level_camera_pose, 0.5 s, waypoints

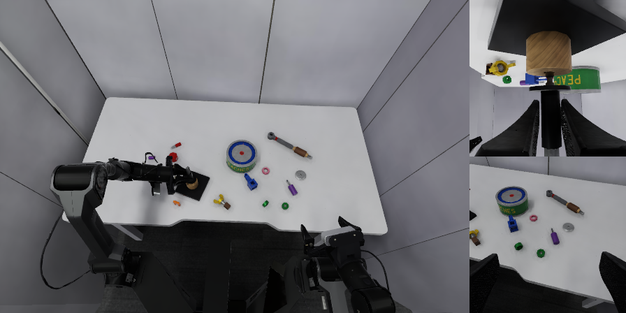R 258 697 179, -16 52 84, 98 -4 20, 100. L -150 851 399, 86 49 16, -18 0 98, 18. Camera 936, 2 87 49, 100 -2 0
R564674295484552584598496520100 L463713350586549516482500598018

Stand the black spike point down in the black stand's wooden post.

L462716350585549517481500598000
